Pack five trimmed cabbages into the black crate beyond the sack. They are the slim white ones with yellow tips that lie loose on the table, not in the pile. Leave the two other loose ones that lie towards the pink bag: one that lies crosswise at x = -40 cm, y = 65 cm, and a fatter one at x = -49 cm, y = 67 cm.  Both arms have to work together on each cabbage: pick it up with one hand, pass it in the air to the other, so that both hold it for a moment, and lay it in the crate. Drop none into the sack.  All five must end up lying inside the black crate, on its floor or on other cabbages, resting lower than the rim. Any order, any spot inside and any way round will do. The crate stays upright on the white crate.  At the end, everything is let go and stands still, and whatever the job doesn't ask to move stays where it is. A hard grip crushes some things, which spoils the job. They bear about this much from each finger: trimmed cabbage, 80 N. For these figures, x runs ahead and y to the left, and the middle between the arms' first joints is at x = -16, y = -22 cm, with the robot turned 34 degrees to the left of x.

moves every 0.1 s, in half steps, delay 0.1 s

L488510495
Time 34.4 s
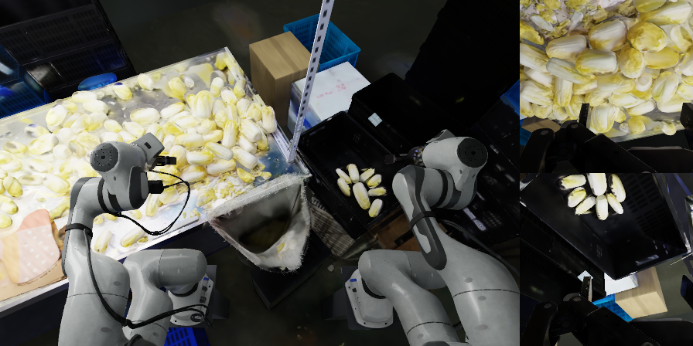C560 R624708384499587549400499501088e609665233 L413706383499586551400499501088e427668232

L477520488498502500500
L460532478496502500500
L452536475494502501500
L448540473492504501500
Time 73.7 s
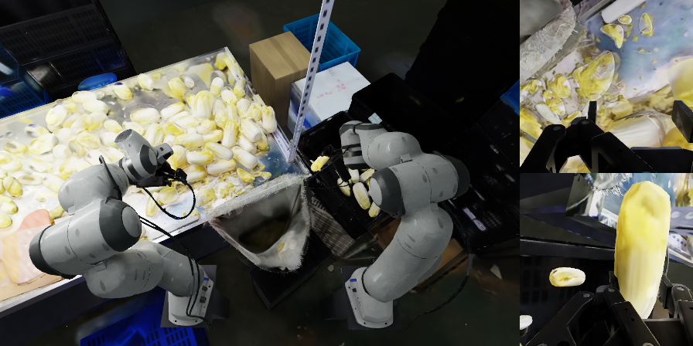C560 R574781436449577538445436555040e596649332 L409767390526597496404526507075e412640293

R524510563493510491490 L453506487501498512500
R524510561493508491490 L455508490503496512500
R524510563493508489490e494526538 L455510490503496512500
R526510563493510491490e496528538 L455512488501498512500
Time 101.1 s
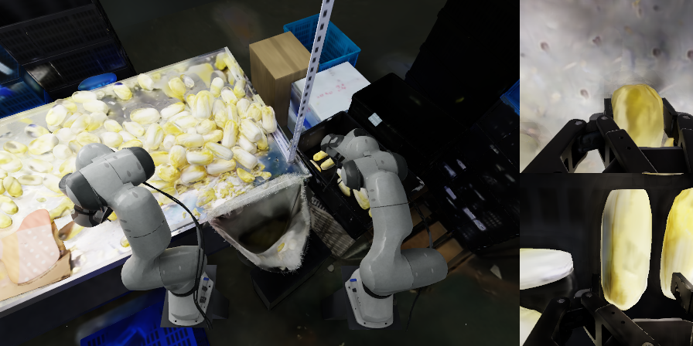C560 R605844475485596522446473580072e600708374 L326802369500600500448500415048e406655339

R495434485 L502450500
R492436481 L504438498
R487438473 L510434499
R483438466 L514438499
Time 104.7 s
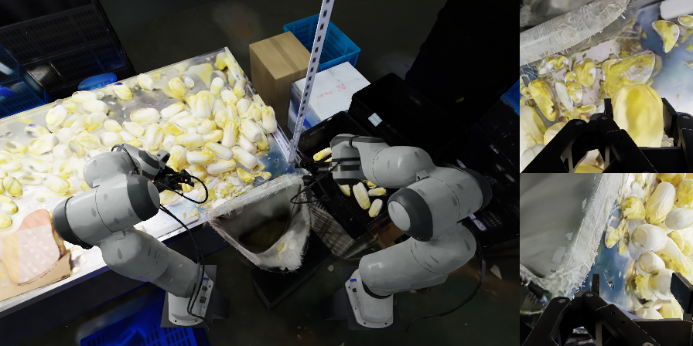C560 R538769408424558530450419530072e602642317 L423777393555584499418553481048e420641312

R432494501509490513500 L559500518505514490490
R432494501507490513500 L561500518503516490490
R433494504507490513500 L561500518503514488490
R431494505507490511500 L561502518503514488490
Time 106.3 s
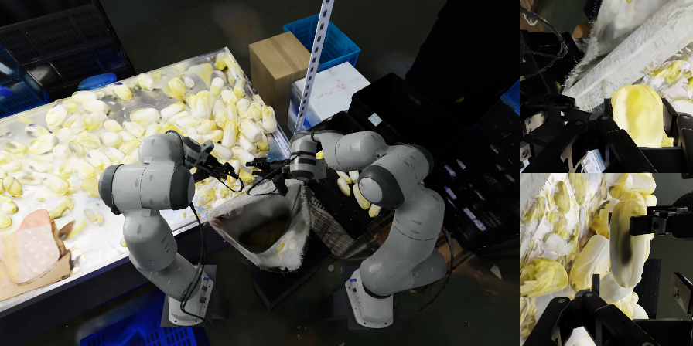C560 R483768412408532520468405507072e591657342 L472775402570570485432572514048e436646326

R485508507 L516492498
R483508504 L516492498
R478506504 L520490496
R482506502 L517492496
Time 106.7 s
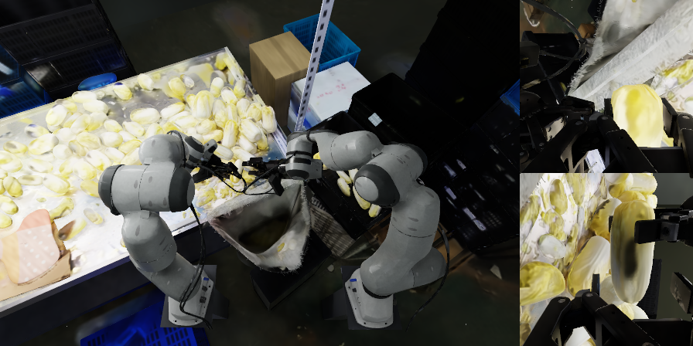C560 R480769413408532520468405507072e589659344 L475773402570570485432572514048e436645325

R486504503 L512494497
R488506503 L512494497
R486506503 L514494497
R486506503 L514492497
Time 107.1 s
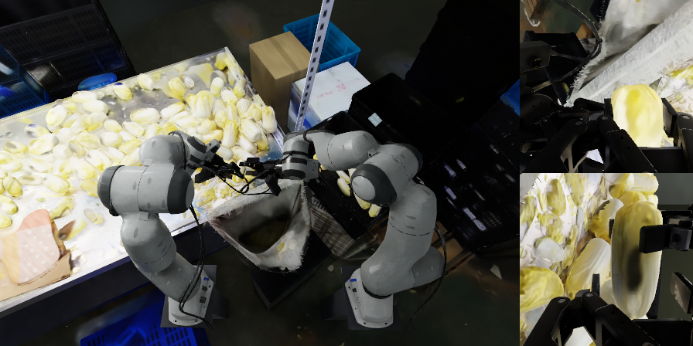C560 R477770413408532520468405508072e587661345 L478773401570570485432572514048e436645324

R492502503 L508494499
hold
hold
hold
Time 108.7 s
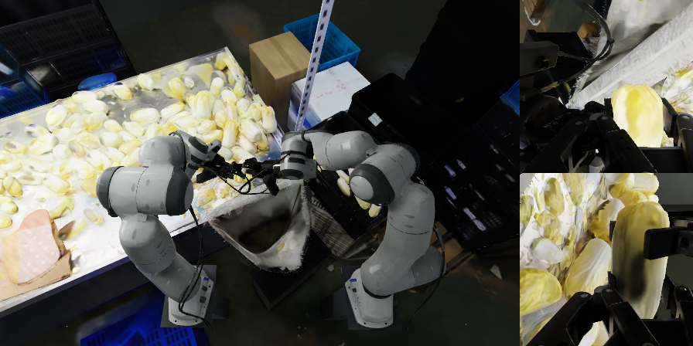C560 R476770414408533520468405507043e587662346 L479772401570570485432572514048e436644323

hold
hold
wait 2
L502498500500500498527
L502498500500500498527
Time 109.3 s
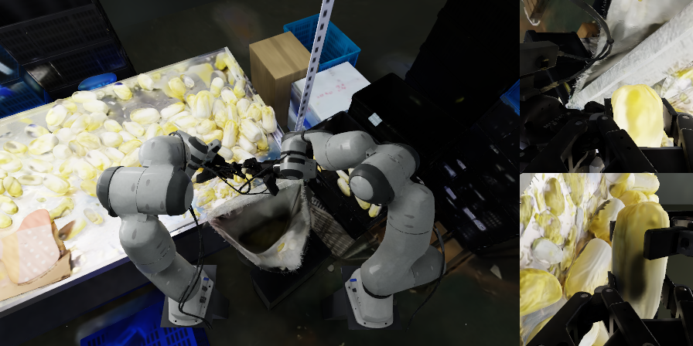C560 R476771414408533520468405507043e586662346 L479772401570570485432571514048e435644323

L490488501500500498527
L475480506500500500521
R518500500 L455466508500500502512
R534496499 L443464505
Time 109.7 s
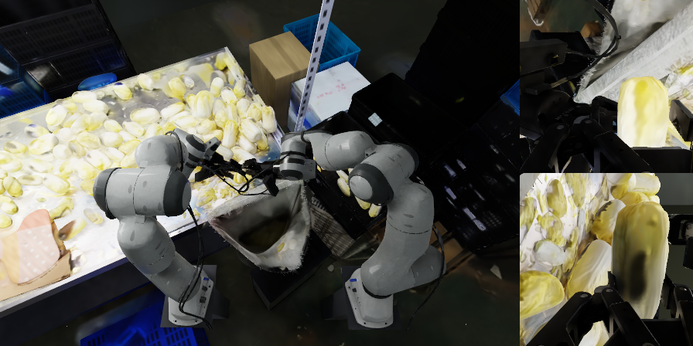C560 R476772413408533520468406508043e587661346 L476767402571569485433572515075e433643321

R557498493 L436468498501502506500
R567500490 L433474490503506510500
R571500491502496498490 L434486480503506510500
R571500491503492494490 L432496471503506510500
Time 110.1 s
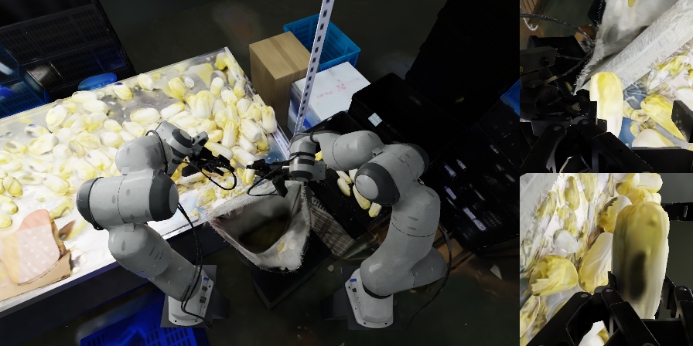C560 R489773413408533520467406507043e591658343 L464760401567572484430569519074e427641315

R569500491501490490490 L431508465505506511500
R569500491501490490490 L433510463507508513500
R569500489501488490490 L435512462507508513500
R569502489501488490490 L435514464507508513500
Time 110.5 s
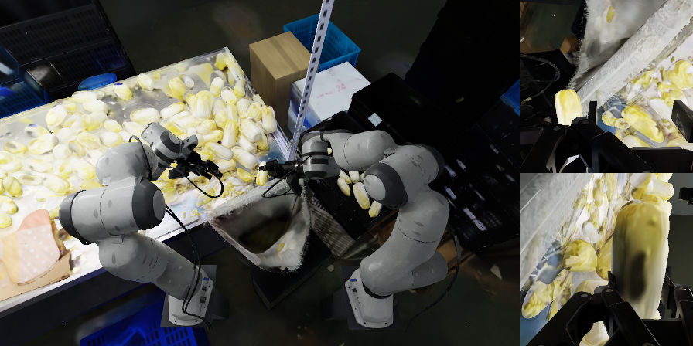C560 R504774411410540514459409502043e596654340 L451761394560578483427563526074e421640308

R571502491501488488490 L435514464507508513500
R569502489501488486490 L435512464507508513500
R570502487499486486490 L435510464507508513500
R569502489501486486490 L433512461507508513500
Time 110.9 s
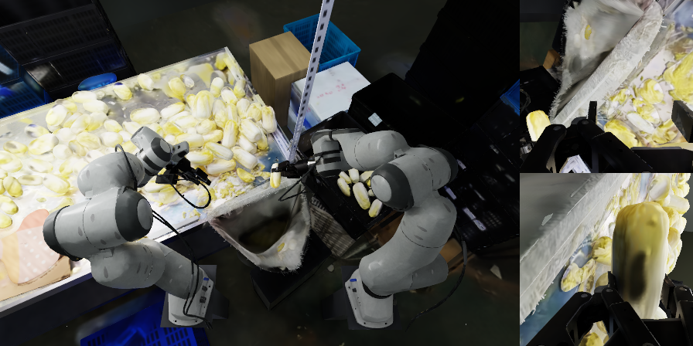C560 R518775409413549507450413497043e600651336 L438762387553583483424555534074e416640299

R571502491501486486490 L435514462507510513500
R571504491501486486490 L437512464507510515500
R571504491502486484490 L437510464509510515500
R571504491502486484490 L437510462509510515500
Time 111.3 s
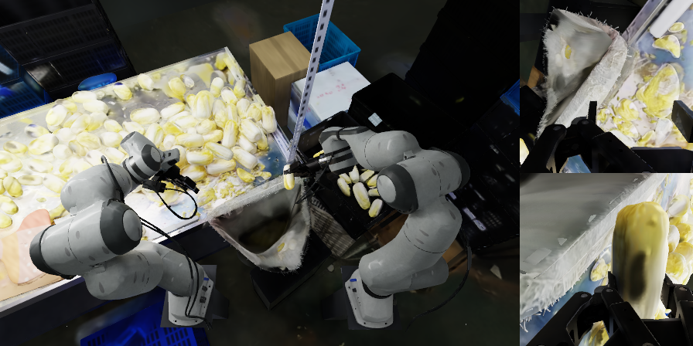C560 R533777408419559500442419489043e603649333 L425764380543589484422546542074e412640290

R571504489502486484490 L436512460509508513500
R569504491500486484490 L435512464507510515500
R571508493500484482490 L437512464507510515500
R571508493502484482490 L439510464509510515500
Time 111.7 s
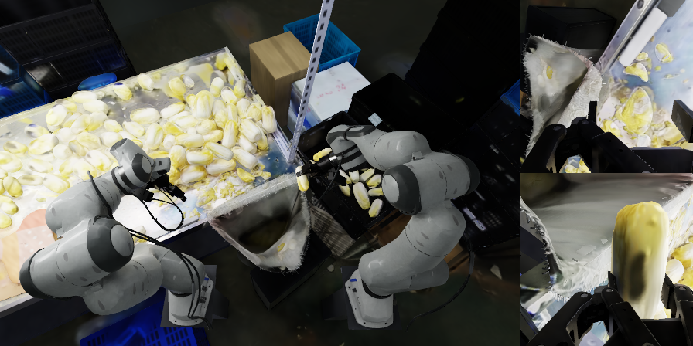C560 R548779407427568493434428481043e605648331 L413765372534593485422536550074e411642280

R571506495502486484490 L437510464509510513500
R571506493502486484490 L437510462509510513500
R571508493502486484490 L437512464507510513500
R571508495502486484490 L439512464507510513500
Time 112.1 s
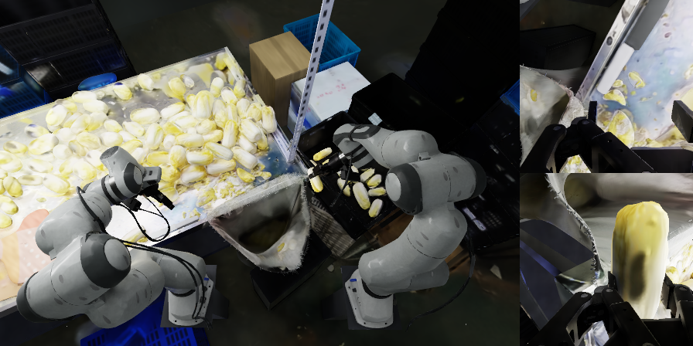C560 R563781406437577488428437472043e607647330 L400767365524596489423526558074e412643272

R571506495502486484490 L439512464507510513500
R573506495502486484490 L439512464509510513500
R571506493502488484490 L439514464509508513500
R571508493502488484490 L439516464507508513500
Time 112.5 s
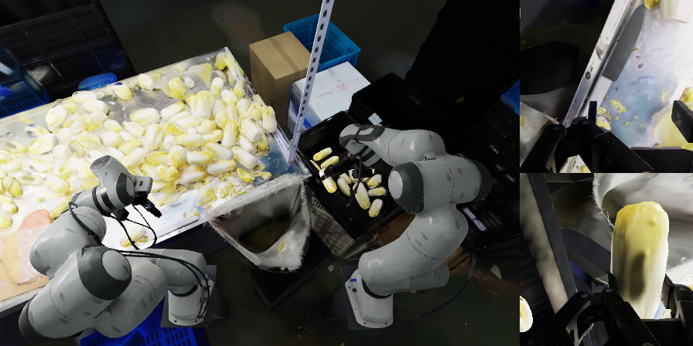C560 R578784406448584483424446463043e609647330 L387768358515599493425516564074e414645265

R571508495502488484490 L439516466507508511500
R573508495501488486490 L439518468507508511500
R573508495501488486490 L439518466507508511500
R573508495501488488490 L441518466505508511500
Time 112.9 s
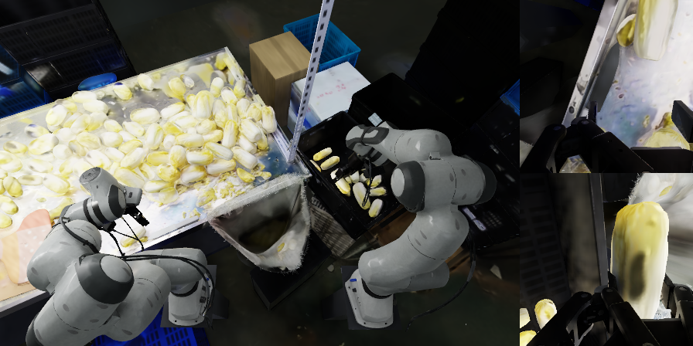C560 R593786405459589481423455455043e611647329 L375771351507600496428508569074e416646262

R565508496501490490490 L446518473505508509500
R555508497501494492490 L452518477503506506500
R543506496501496492490 L462518482503504506500
R522502498 L479510490
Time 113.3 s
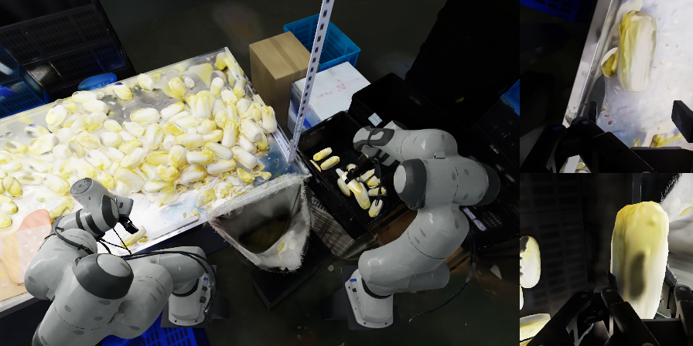C560 R604787404465592480423460451043e613647330 L365774346502600499431502572074e417646261

R520502498500498498490 L483508490
R524502498500498498490 L483510488
R526502499 L477510488500502502500
R518502498500498498490 L481508492
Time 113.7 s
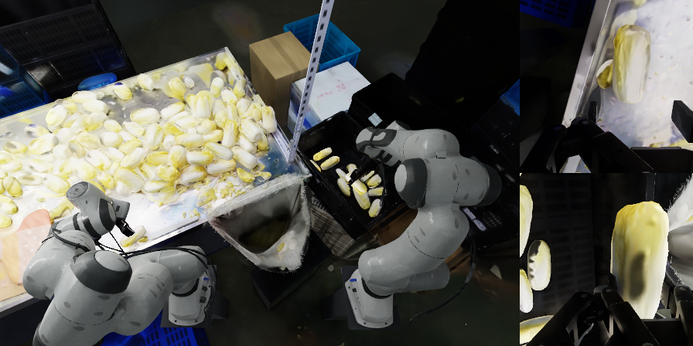C560 R608788404467592480423461450043e614647330 L362775344502600499431502573074e417646262

R514502497 L485508492502502502500e492502499
R518502498 L485508492e492502497
R518502500500498498490 L487508493
R518500498 L488504495500502502500
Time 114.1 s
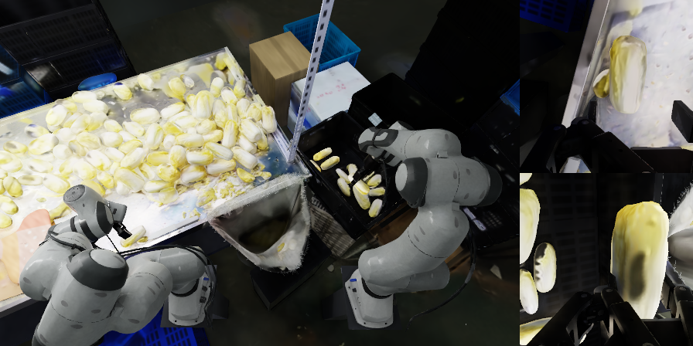C560 R611789404468592480423462449043e614647331 L359776343501600500432501573074e416646263

R510500499 L492504495
R506500499 L496506498
L496504498
L496504498
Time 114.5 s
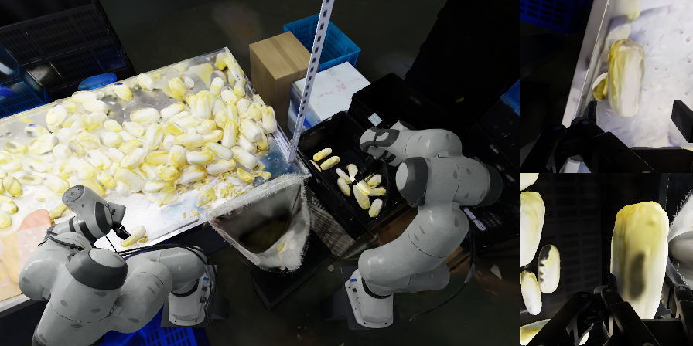C560 R612789404468593479423462448043e615648331 L358776342500600500432500573074e416646263

L498504500
L498504500
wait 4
R500514500500500498490 L498504498500500500493
R502528500500500496490 L496508498500500500493
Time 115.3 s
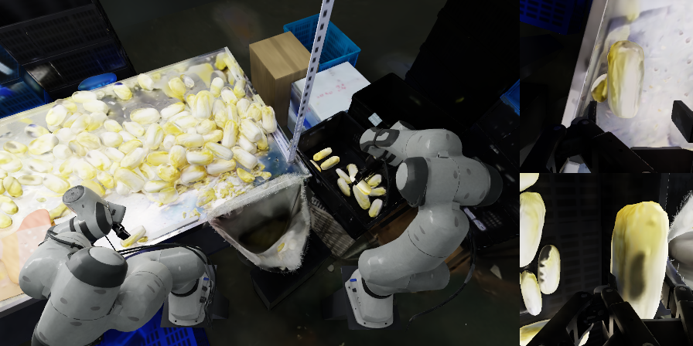C560 R612789404469593479423462448043e615648332 L358777342500600500432500573073e415645264

R504554502505500492490 L494514495500500500494
R504566504507500491490 L494516497
R502568502507500491490 L494520497
R502566504507500491490 L492524497
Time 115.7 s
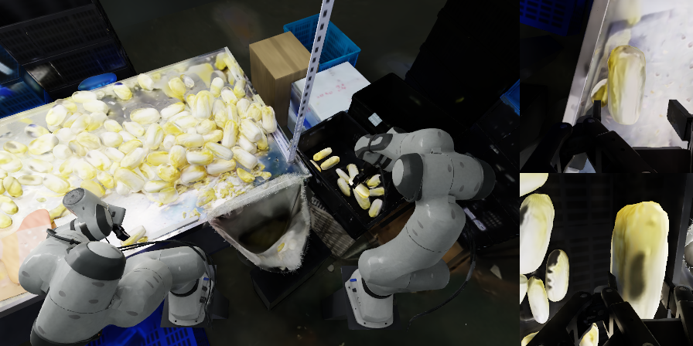C560 R613801404474595482421469447043e614651338 L357780341500600500432500573067e414644267

R502566504507500493490 L490526495
R500568502507500495490 L490526495
R500566502 L492526497
R502566504 L492526497
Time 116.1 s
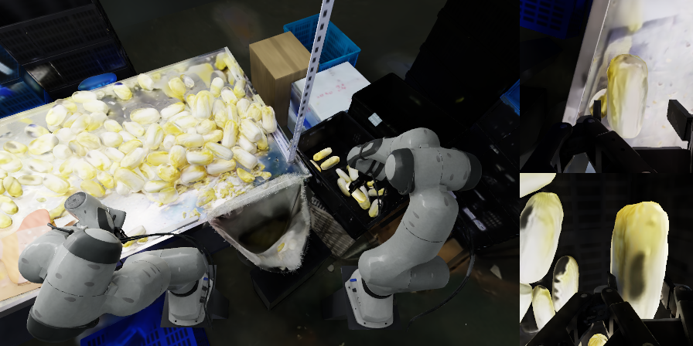C560 R613815404479597485420474446043e614658346 L355785340500600500432500573067e411643274

R500566504 L492526497e481496534
R502568504 L492526497e481498534
R502566502 L494528499
R502564504 L496528500
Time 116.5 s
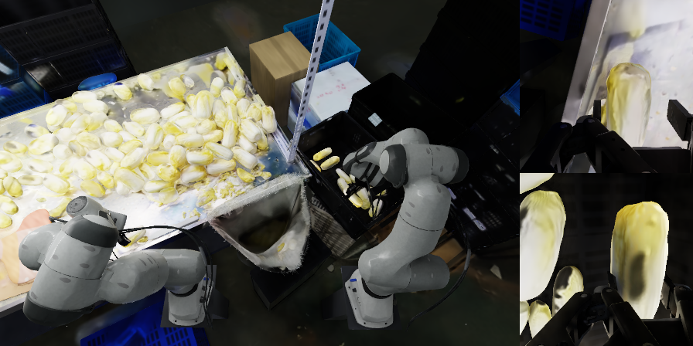C560 R613828404478597485420474446043e615667355 L353791339500600500432500573067e408642282

R502566502 L500528502
R500566502 L500528502
R500562502 L500528502
R502552504e520542526 L500524502
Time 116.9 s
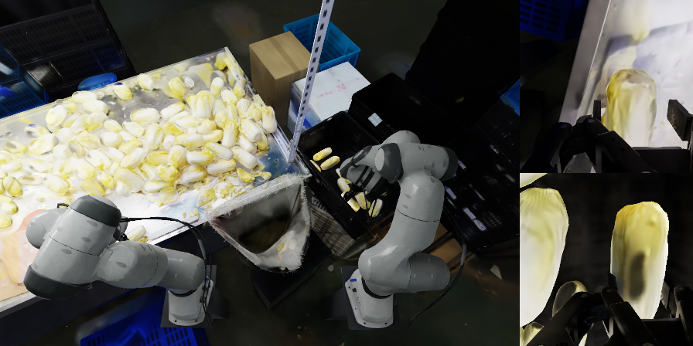C560 R613842404478596485420474446043e617676362 L353797339500600500432500574067e406641293

R502540504e518534518 L500518502
R504522500 L500508502e493502509
R502518500 L502508500
R500518502 L500510500
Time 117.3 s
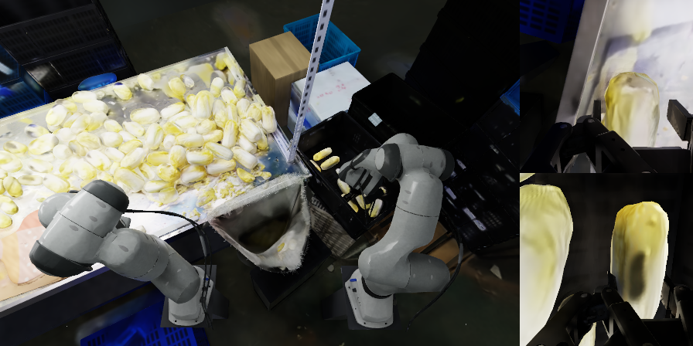C560 R613847405478596486420473446043e619682365 L353799339500600499432500574067e406642300

R502524500 L504510502
R504522498 L502508504
R502516500 L500506500
R502516500 L502508504
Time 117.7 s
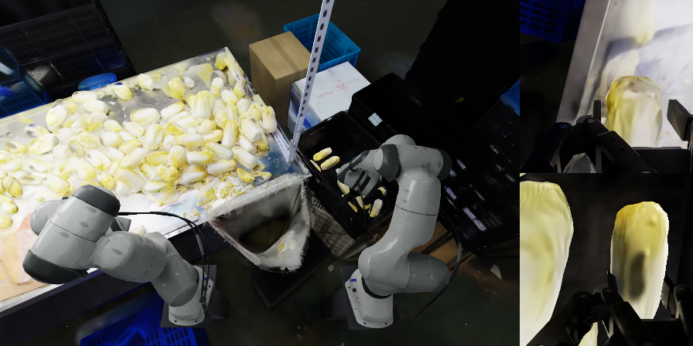C560 R613851404478596485420474446043e619685367 L353801339500600500432500574067e402643297

R502518500 L502508502
R502516500 L502508502
R502508500 L502504502
R502504500
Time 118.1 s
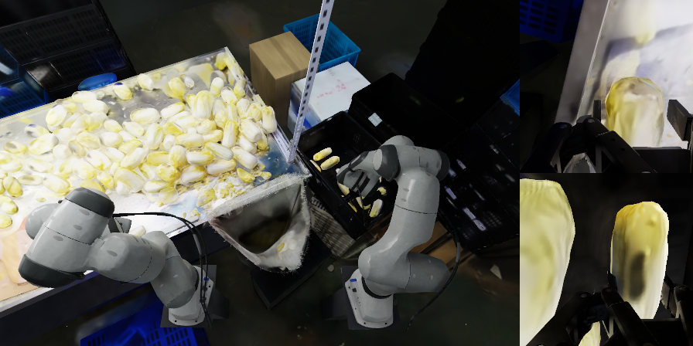C560 R613853405478596485420474446043e620687368 L353802339500600500432500574067e400643296

hold
hold
hold
hold
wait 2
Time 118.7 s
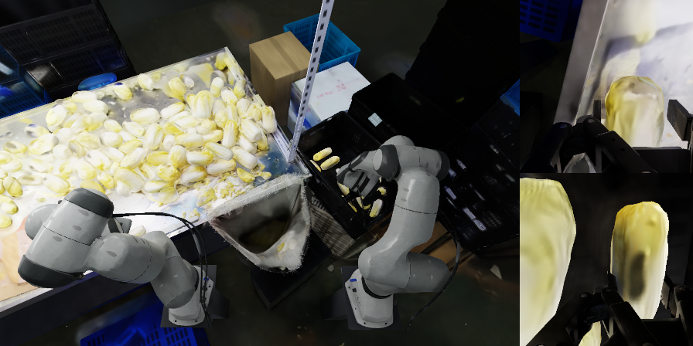C560 R613853405478597486420474446043e620687368 L353802339500600500432500574067e399644296

hold
R502500500500500500529 L500500500500500500460
R502500500500500500529 L500500500500500500460
R502496500500500500529 L500500500500500500460
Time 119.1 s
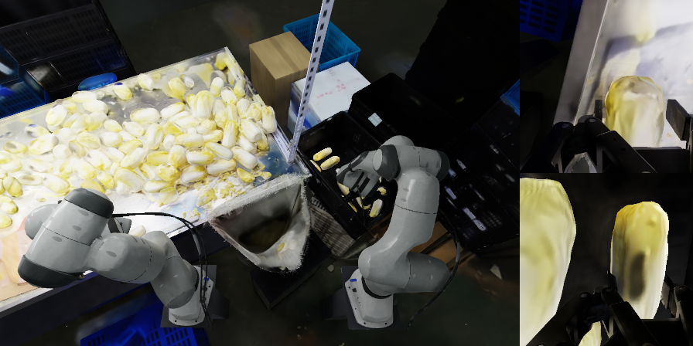C560 R614854405478597486420474446050e620687368 L353802339500600500432500573056e399644296

R500490500500500500521 L500500500500500500460
R498466500498500500512 L500502500500500500460
R498444498 L500502500500500500460
R498426498 L500488500500500500460
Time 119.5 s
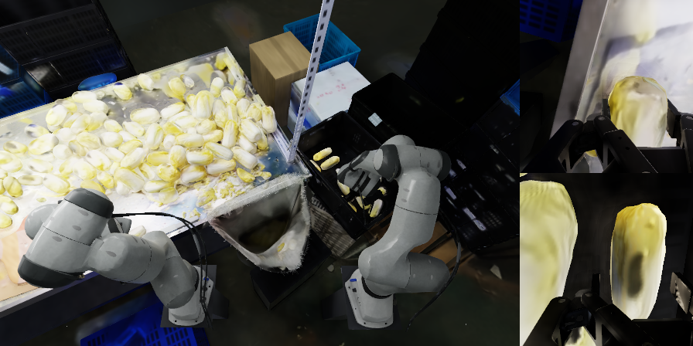C560 R614848405478597486420474446072e619682365 L353802339500600500432500573052e401643297

R498426496 L500474500
R499428494 L501452494
R498428496 L505442492
R498426498 L504422502e524504334
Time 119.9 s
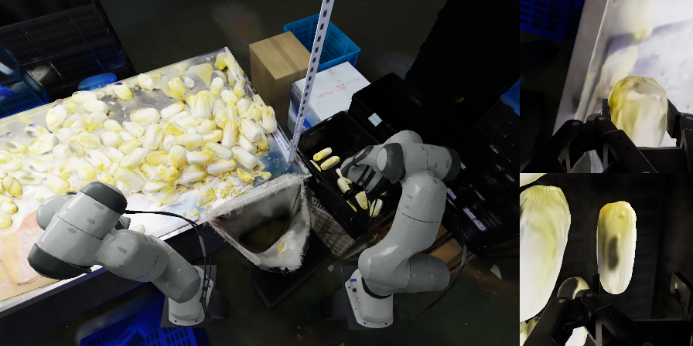C560 R614833405478597486420474446072e617670358 L355798340502600499432502574052e407642293

R500428496 L496400502e540512311
R496428496 L502392504497496506490e556516333
R492430495 L511400507495494506490e559518371
R482430496 L533436513494494499490
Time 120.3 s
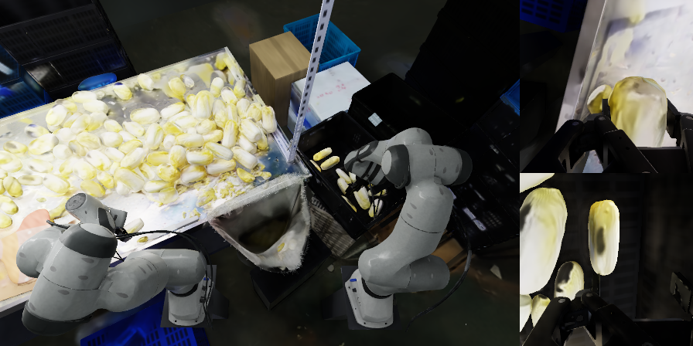C560 R613819405478597486420474446072e614660349 L356780342501600500431501572052e410644272

R476432496 L552476523495496493490
R466436495498504504500 L555486533493496493490
R462440496497508508500 L553486531495494491490
R454446498497508510500 L553494529495492491490
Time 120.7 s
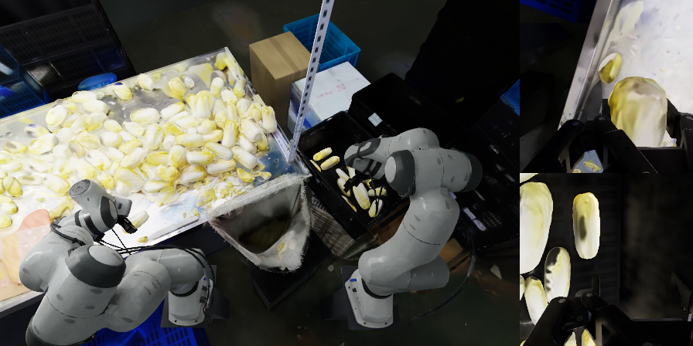C560 R607805405475596486419471449072e612653340 L367776348507600497428507569052e413645265

R448450497497508512500 L555500529495492491490
R442452496497510514500 L557502530493494491490
R444454499497510514500 L553504529493494491490
R444454499497510514500 L551502531493492491490
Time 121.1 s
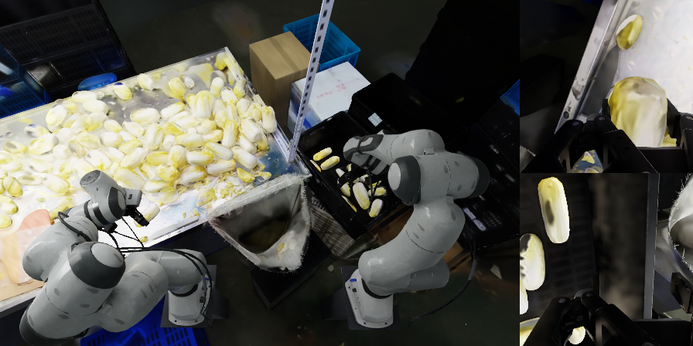C560 R596796406466593486419463454072e611649334 L379776354514599494426514565052e411644269

R442454498497510514500 L553502531493492491490
R444452499496512516500 L553502531493492489490
R444452499496512516500 L553502531493492489490e485494535
R444454499496512516500 L551502531493492489490e486494537
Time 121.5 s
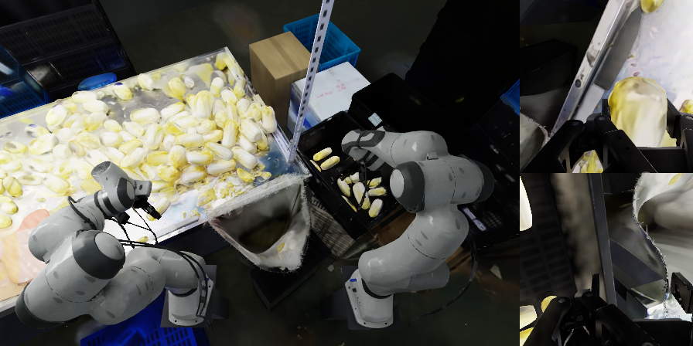C560 R584786406455588488420454462072e610646328 L391776361521597491423523560052e409643276

R442454496494512516500 L553502531493492489490
R440456496494512518500 L551504531493492489490
R438460498496512518500 L551504531493492489490
R436466500496512518500 L551504531493490489490
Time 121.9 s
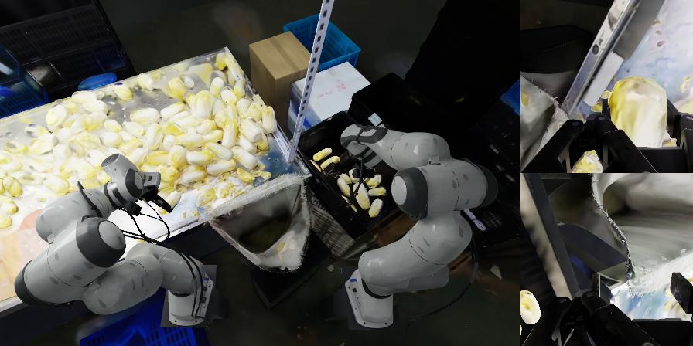C560 R572778407443582490423443470072e609645325 L402776368530595488422531554052e407642284

R432470499496512518500 L551502529493490489490
R432476499496514518500 L551502529493492489490
R430480499496514518500 L551502531493492489490
R428488497496512518500 L551504533491490489490
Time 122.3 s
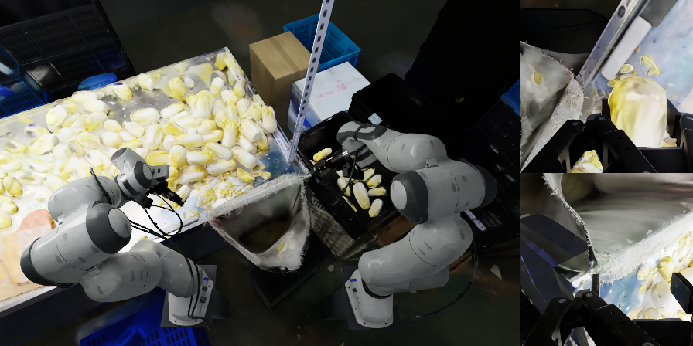C560 R557773407432573494429433480072e607644324 L414776375538591486421540547052e409641293

R428492501496512518500 L551504531491490489490
R430496501496512516500 L551504531493492489490
R429494503498512516500 L551504531495492489490
R427490505498514518500 L551504531493492489490
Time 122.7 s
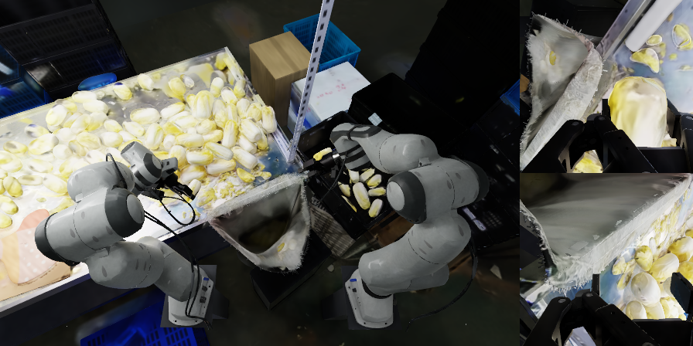C560 R543771407423564499436424487072e605645326 L425776381547587485422549539052e414640303

R429492505496514518500 L551504533493492489490
R429492505496512516500 L551504533493492489490
R427490505498510516500 L549504531495492489490
R427488505498512516500 L549504531495492491490
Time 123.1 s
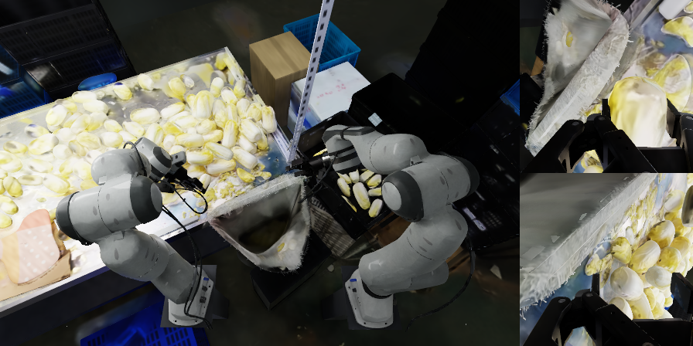C560 R528770408416554505445416495072e602647328 L437776388554582484424557532052e422641313

R431490505496512516500 L551504531493492491490
R429488507498510516500 L551504531493492491490
R427488507498510516500 L551504533495492491490
R429488507499510514500 L549504533495494491490
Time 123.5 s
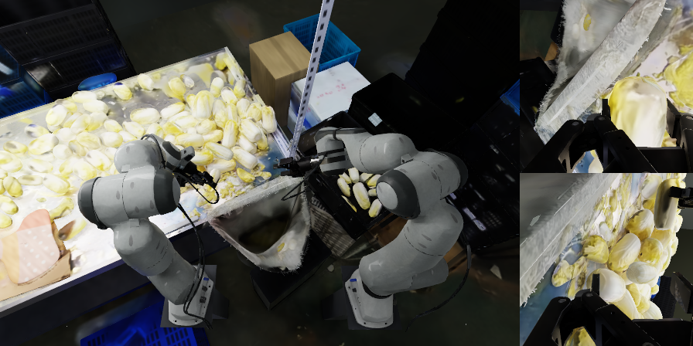C560 R513768409411544512456410501072e599649332 L448776395561578484426563525052e430643321

R429488507499510512500 L551504531495494491490
R429488507497510512500 L551506531495494493490
R427492507497508512500 L551504529495492493490
R429498511499508512500 L552500521495492493490
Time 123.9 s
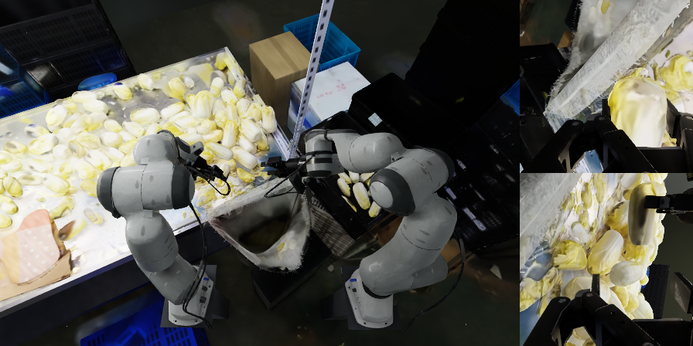C560 R499766410409537517464407506072e595652336 L460776401566573484429568520052e436646326

R428502513499508510500 L555496517495494493490
R457504506499504506500 L533500507
R463504507 L526498502498498498490
R465502511 L526496499498496498490
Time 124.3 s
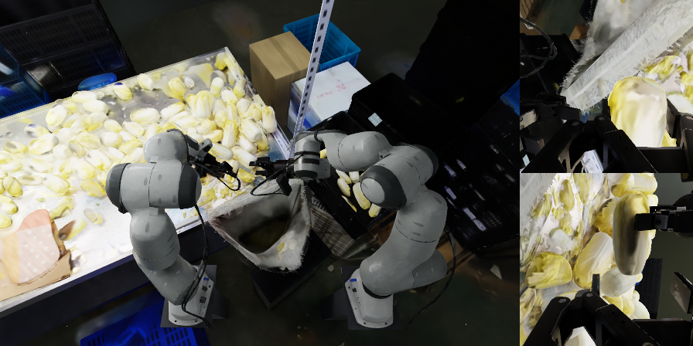C560 R489767412408533520468406507072e592656341 L468775404569571485431571516052e439647327

R453508510 L536492497498496498490
R471506505 L520500498
R481500506 L510500497
R482500504 L511498495
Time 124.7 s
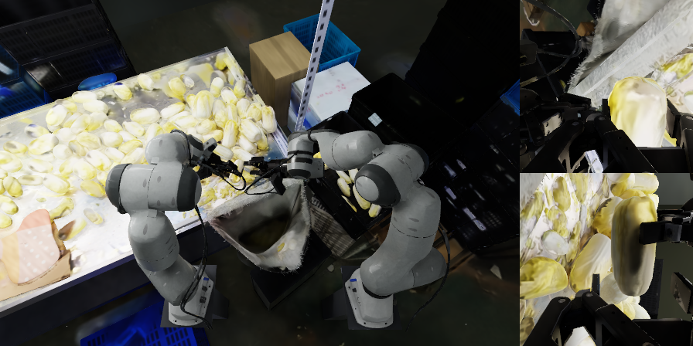C560 R483769414408533520468406507072e589659344 L474773404570570485432572515052e440646326

R476504504 L517496494
R478504504 L513500495
R483500504 L508500497
R484500502 L508500497
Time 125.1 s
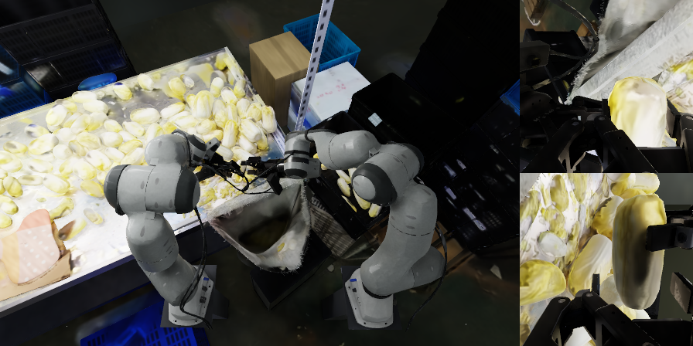C560 R479770415408533520468406507072e588661345 L477772403570570485432572515052e439645325

R482500500 L511498495
R482500502 L511500495
R488498503 L504502496
R494498501 L498504498
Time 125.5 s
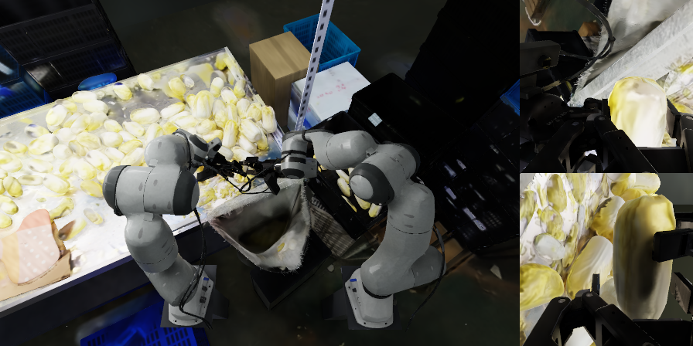C560 R477771415408533520468406507072e587662346 L480771403570570485432572515052e439645324

R498496500 L496504498
R498496500 L496504500
R498496500
R498496500
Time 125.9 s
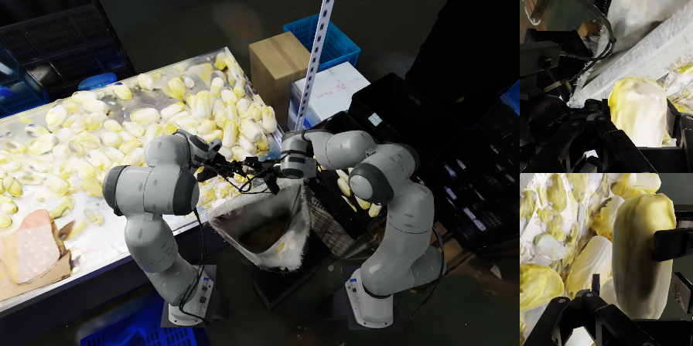C560 R476771415408533520468405507072e587662346 L479772402570570485432572515052e439645324

R498496500
R498496500
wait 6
R500500500500500500460
R500500500500500500460
